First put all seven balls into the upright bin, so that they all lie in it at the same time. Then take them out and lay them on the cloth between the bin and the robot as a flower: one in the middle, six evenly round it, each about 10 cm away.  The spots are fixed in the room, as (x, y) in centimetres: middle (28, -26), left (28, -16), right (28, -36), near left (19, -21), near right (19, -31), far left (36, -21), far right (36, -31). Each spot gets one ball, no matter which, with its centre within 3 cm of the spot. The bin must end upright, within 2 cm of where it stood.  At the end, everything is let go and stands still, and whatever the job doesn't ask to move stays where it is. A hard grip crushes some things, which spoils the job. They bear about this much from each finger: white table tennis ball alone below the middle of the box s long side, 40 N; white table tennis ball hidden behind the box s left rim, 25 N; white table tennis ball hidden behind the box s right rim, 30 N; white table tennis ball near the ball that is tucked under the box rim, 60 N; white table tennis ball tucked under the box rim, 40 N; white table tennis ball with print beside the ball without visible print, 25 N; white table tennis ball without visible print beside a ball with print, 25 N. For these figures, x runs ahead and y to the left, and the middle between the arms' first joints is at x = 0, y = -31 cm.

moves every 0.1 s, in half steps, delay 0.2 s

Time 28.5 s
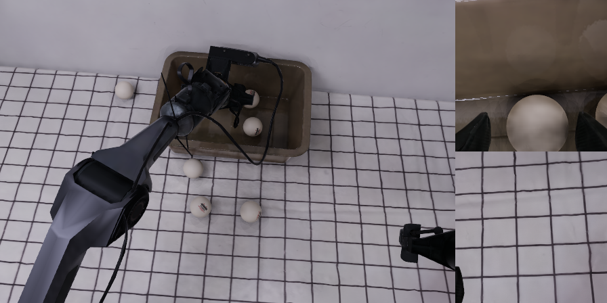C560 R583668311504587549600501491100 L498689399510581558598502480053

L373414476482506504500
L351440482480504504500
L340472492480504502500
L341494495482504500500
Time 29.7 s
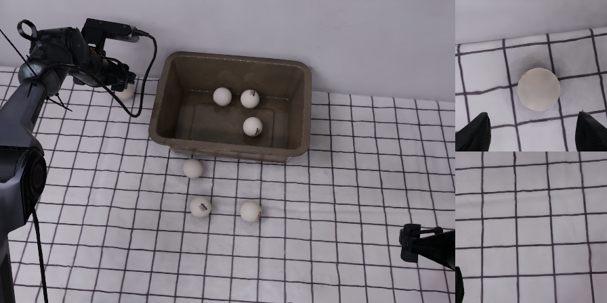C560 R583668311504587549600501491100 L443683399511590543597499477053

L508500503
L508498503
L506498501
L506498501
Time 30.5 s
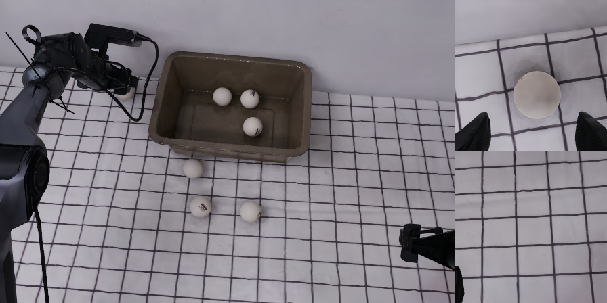C560 R583668311504587549600501491100 L444686400513589543597498476053

hold
L507524511500502500506
L512548521500502500506
L515562525
L513562525
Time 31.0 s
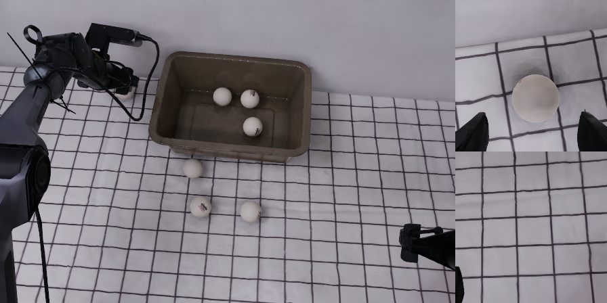C560 R583668311504587549600501491100 L444687401513589544597498476057

L508548519500500500495
L504534516502500500495
L499518510502498500492
L495506507502498500492
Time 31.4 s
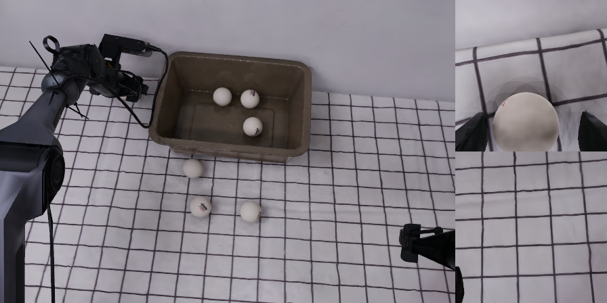C560 R583668311504587549600501491100 L447697404514589543597498474055

L494500505500498500492
L496496504500500500492
L496498502500500500492
L496502496498500500492
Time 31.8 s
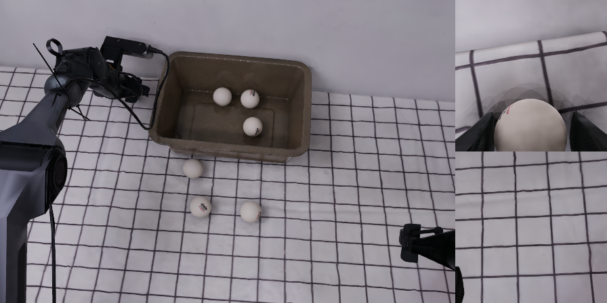C560 R583668311504587549600501491100 L447699406514589544597498474042

L495504494498498500492
L495504494498498500492
L496502496498498500495
L496502496498500500495
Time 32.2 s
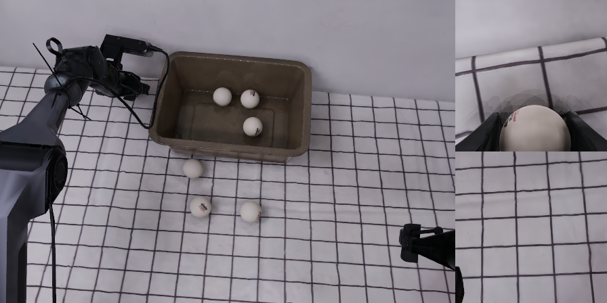C560 R583668311504587549600501491100 L447698406514589544597498474038

L495474494498500500506
L495444494
L498448496
L498458504
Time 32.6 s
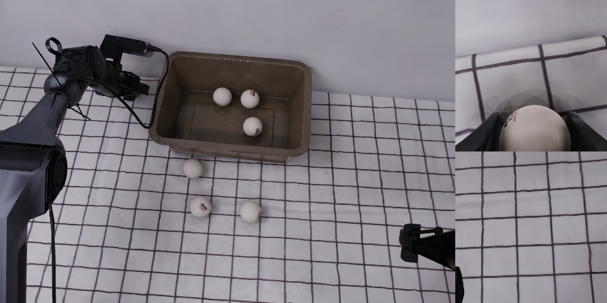C560 R583668311504587549600501491100 L447698405514589543597497474038

L499474506
L498486504
L498486504
L498486504
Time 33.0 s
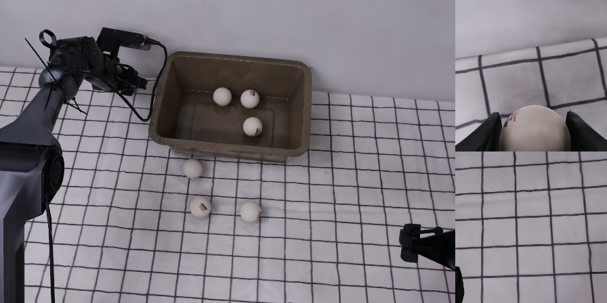C560 R583668311504587549600501491100 L447693405514590542597497474038

L498488504
L498490504
L500494502
hold
hold
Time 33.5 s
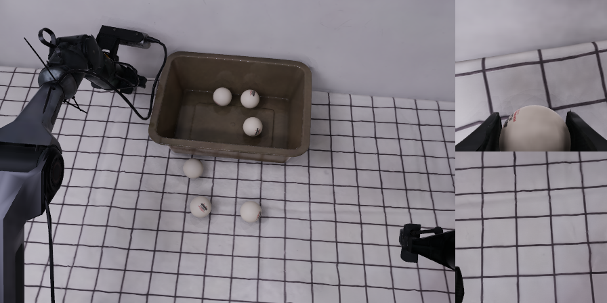C560 R583668311504587549600501491100 L447692406514589543597498475039

hold
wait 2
L500474486498496502500
L501446472494492503500
L529410457495480507500
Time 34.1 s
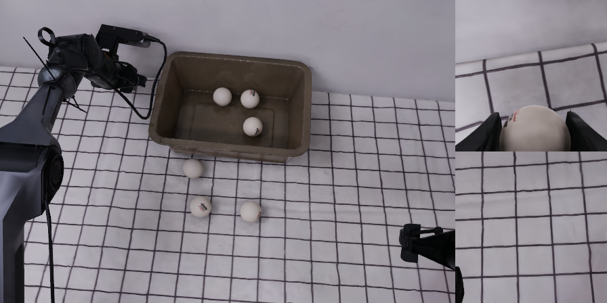C560 R583668311504587549600501491100 L447691405513589543597498475039

L557388447495472511500
L597398449502462516500
L622412454508454517500
L635446465520448514500
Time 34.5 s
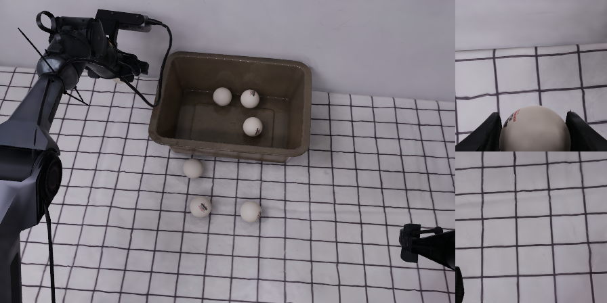C560 R583668311504587549600501491100 L450676400504590543599502487039

L638470471528446513500
L625530480534446512500
L607582488536448514500
L570620494532456515500
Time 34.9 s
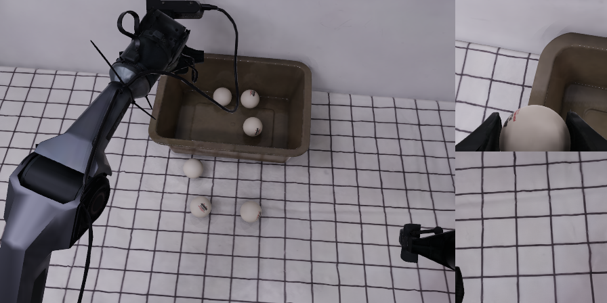C560 R583668311504587549600501491100 L474665395484583553598510514039

L536632498528464513500
L508612503519476512500
L498592504513486509500
L500568504509494507500
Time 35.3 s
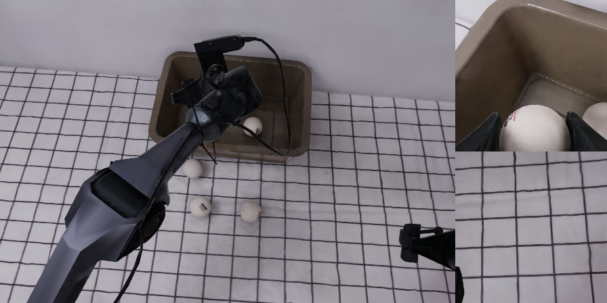C560 R583668311504587549600501491100 L486682393465572560591513538039

L504552502504498504500
L504538502
L506528499
L506520499500504504515
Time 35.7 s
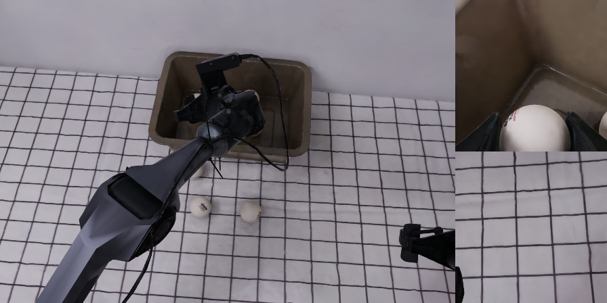C560 R583668311504587549600501491100 L485692394459568561588514545039

L506516499500504504515
L506516497498504504509
L506516495
L506516495
